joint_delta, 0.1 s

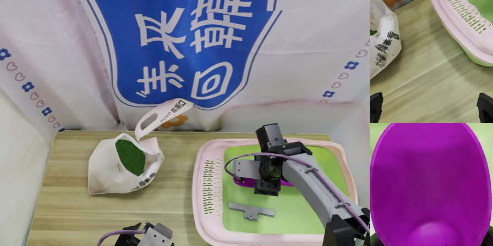R joints 15 105 72 -52 0 -72, 332 -221 81, 6 2 -100, 100 -5 6, 66. L joints -84 67 49 -49 -42 -46, 135 76 194, 69 -22 -69, -43 -89 -14, 89. Camera 71 -5 943, 45 3 -89, 6 -100 0

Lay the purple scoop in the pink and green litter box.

R501532464533501492459 L500500500500500500501
